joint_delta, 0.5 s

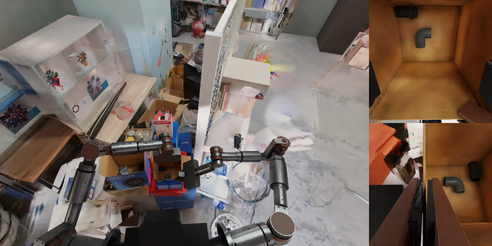R joints -11 57 12 -113 80 52 2, 326 -43 427, 5 71 -70, 100 -2 4, 3. L joints -33 97 25 -71 -131 76 -77, 406 12 469, 1 1 -100, 0 -100 -1, 72. Camera -72 -57 1453, 62 -4 -78, -6 -100 0

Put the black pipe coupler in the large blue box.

R503500502501502502498497 L575503567430561378453500
